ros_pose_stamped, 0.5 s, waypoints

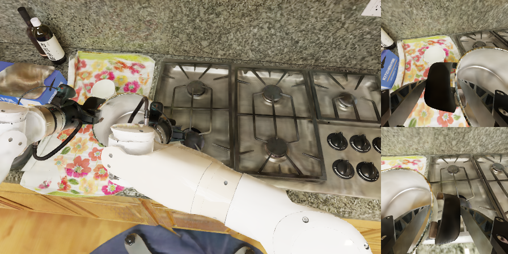R 573 87 158, 65 -2 -76, -3 -100 0, 61. L 611 321 160, 68 -13 -72, -18 -98 0, 63. Camera 228 -34 773, 50 6 -86, 12 -99 -1
right_pose: {position: {x: 0.5729, y: 0.0875, z: 0.1579}, orientation: {x: 0.938, y: -0.014, z: 0.347, w: 0.004}}
right_gripper: {position: 0.0612}
left_pose: {position: {x: 0.6112, y: 0.3214, z: 0.1597}, orientation: {x: 0.924, y: -0.086, z: 0.370, w: 0.035}}
left_gripper: {position: 0.0633}

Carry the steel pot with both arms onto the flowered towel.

right_pose: {position: {x: 0.5491, y: 0.2052, z: 0.1510}, orientation: {x: 0.936, y: 0.007, z: 0.353, w: 0.000}}
right_gripper: {position: 0.0298}
left_pose: {position: {x: 0.5789, y: 0.4400, z: 0.1536}, orientation: {x: 0.926, y: -0.063, z: 0.370, w: 0.024}}
left_gripper: {position: 0.0304}
